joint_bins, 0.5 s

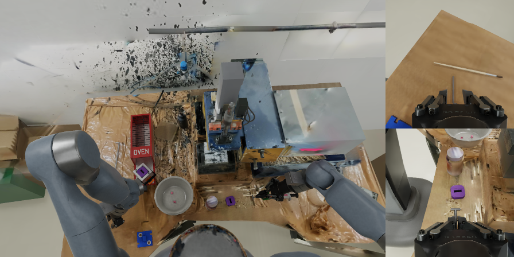R joints -57 2 3 109 29 1 -60, 295 -271 83, -4 58 -81, 100 6 -1, 4. L joints 110 76 -31 -128 66 -33 7, 220 347 63, -18 38 -91, 86 50 4, 30. Camera 48 24 1187, 47 -3 -88, -5 -100 1

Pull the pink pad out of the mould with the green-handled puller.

128 127 129 128 128 128 128 0 114 126 116 125 135 127 120 73
